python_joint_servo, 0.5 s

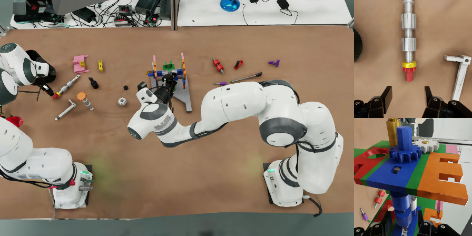R joints 58 36 24 -91 -80 80 30, 397 12 285, 87 -42 -27, 31 2 95, 44. L joints 1 9 19 -139 0 147 59, 453 713 88, -2 2 -100, -62 -79 0, 50. Camera -177 3 1172, 39 0 -92, -1 -100 0
right.servo_j([1.009, 0.623, 0.412, -1.588, -1.391, 1.390, 0.530])
right.gripper.move(0.044)
left.servo_j([0.010, 0.156, 0.333, -2.431, -0.002, 2.563, 1.035])
left.gripper.move(0.050)

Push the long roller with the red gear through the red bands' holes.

left.servo_j([0.092, 0.317, 0.268, -2.340, -0.171, 2.550, 1.183])
